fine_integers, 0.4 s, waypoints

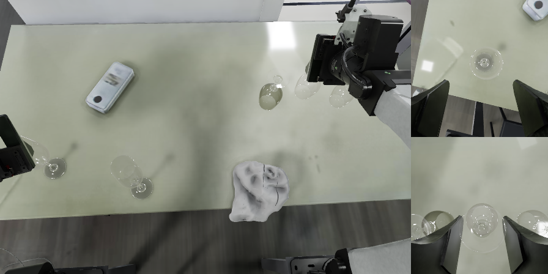R 458 -309 141, 78 1 -63, -2 -100 -5, 53. L 244 357 198, 70 19 -68, 25 -97 -1, 86. Camera 58 -5 718, 37 -3 -93, -4 -100 2
45759,-30924,14084,-28003,670,-13392,5281,24363,35651,19773,-27637,-3465,-11958,8642

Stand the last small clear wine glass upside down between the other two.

44376,-30924,13342,-28627,-5,-12892,1176,24928,35184,19125,-27948,-2332,-12437,8676
